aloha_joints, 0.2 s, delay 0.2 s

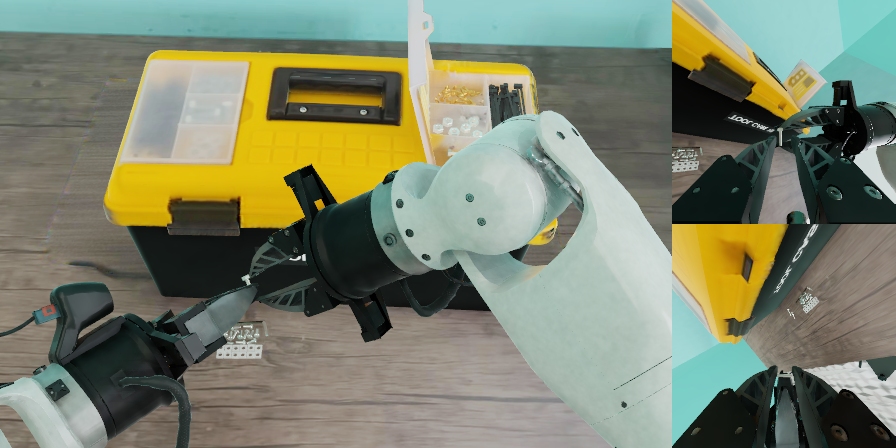R joints -38 -62 50 -84 169 10 -74, 504 6 201, 17 72 -68, -66 -42 -62, 21. L joints 86 -70 -77 -110 -74 36 3, 490 22 196, 69 -72 -12, -40 -51 76, 19. Camera 89 -51 784, 64 -1 -77, -2 -100 0
[1.499, -1.218, -1.347, -1.925, -1.295, 0.636, 0.052, 0.23, -0.670, -1.078, 0.880, -1.461, 2.953, 0.174, -1.300, 0.25]

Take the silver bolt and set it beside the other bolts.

[1.468, -1.236, -1.325, -1.890, -1.280, 0.627, 0.054, 0.21, -0.670, -1.078, 0.880, -1.461, 2.953, 0.174, -1.300, 0.12]
